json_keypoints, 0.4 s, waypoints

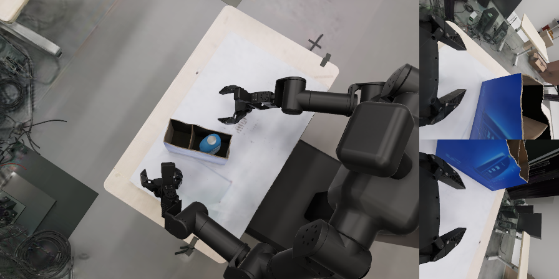R 493 -77 35, 70 38 -60, 49 -87 1, 108. L 548 264 44, 56 -38 -74, -75 -60 -27, 108. Camera 298 303 1442, 10 -17 -98, -85 -53 1
{"right": {"points": [409.3, -123.3, 107.3, 461.8, -21.6, 33.8, 524.5, -133.2, 35.8]}, "left": {"points": [481.0, 308.7, 132.4, 500.3, 225.0, 26.9, 596.6, 302.1, 60.9]}}

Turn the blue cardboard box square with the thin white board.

{"right": {"points": [392.4, -72.0, 93.9, 442.9, 30.9, 20.8, 507.6, -79.5, 22.0]}, "left": {"points": [496.0, 254.8, 119.3, 516.2, 170.9, 14.2, 611.4, 249.6, 47.6]}}
